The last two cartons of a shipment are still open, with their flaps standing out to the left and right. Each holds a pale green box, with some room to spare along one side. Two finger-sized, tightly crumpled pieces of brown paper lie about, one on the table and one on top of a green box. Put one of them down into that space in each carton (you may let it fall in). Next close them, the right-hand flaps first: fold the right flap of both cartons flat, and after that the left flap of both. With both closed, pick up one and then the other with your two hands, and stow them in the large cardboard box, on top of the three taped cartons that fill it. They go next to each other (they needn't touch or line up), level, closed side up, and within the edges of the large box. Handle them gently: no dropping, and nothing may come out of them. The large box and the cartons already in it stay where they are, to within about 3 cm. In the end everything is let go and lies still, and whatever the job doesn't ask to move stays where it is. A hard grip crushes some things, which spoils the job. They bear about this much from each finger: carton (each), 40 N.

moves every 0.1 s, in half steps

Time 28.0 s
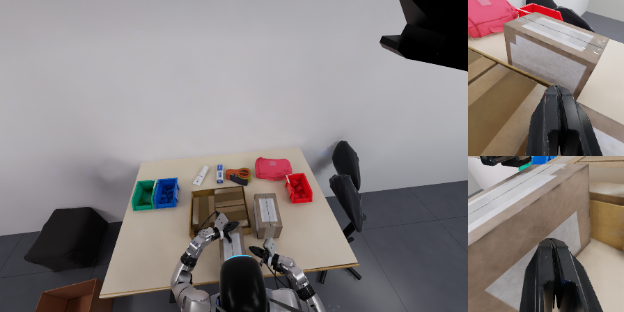C546 R513723328415521549553529580000e569714265 L502710352583525550554488417000e443711295

Re507492503 L453480469508500493500
L437484461507500494500
L462478473508502493500
L462480473507502494500
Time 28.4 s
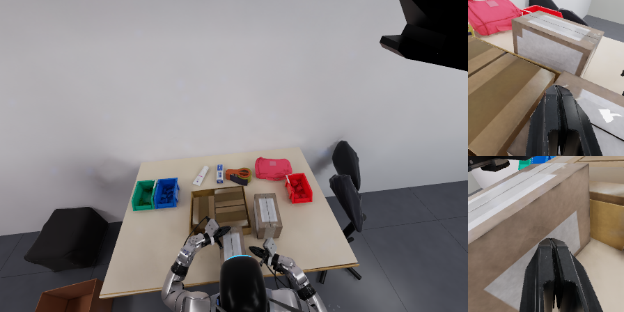C546 R513723328415521549553528580000e570713266 L493710346583523552555489417000e437711286

L452486466507500494500
L438492457506498496500
L462486473507500494500
L465490472507498494500
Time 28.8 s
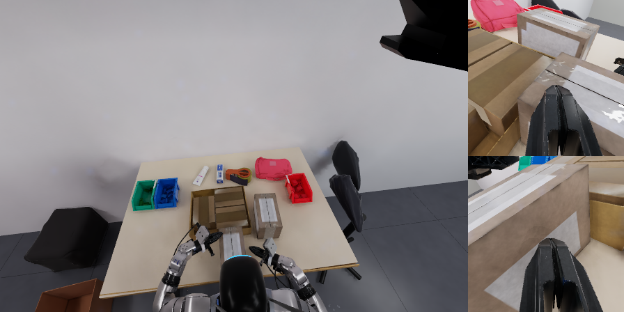C546 R513723329415520549553529580000e570713266 L484710340582521553556489418000e432710276

L455500463504498495500
L456502466
L466508468505498498500
L472518467
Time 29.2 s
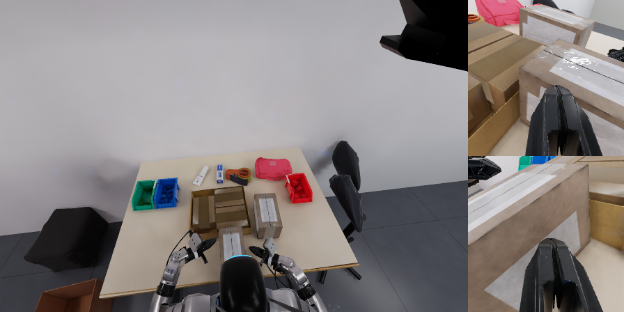C546 R513723328415521549553529580000e570713266 L477714333581520554557487419000e431710266

L477522469502496501500
L489518477
L496520480
L500520482
